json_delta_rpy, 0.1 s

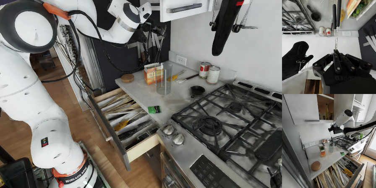R 713 114 391, 82 -19 -54, 21 98 -3, 6. Camera 48 -473 588, 50 65 -57, 75 -65 -10

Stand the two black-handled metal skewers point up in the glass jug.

{"arm": {"position": {"x": 1.8, "y": -2.4, "z": 0.3}, "rotation": {"roll": 0.1, "pitch": -0.3, "yaw": -0.2}, "grip": 0.00}}
